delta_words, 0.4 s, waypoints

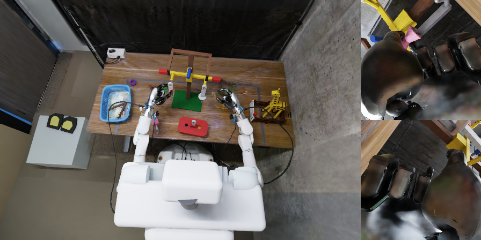R 240 1049 582, -96 -10 28, -28 -1 -96, 42, tips -30 -135 240, -28 -186 242, -7 -144 142, 13 -145 137, 32 -150 128. L -60 965 572, 94 2 34, -34 3 94, 12, tips -30 157 228, -31 179 230, -12 152 144, 5 158 133, 24 163 123. Camera 1254, 0 93 36, 100 0 0

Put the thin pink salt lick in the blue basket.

R right 0 tipaway 0 open 3t500500500i500501500 L left 4 up 2 near 14 tipaway 0 close 12
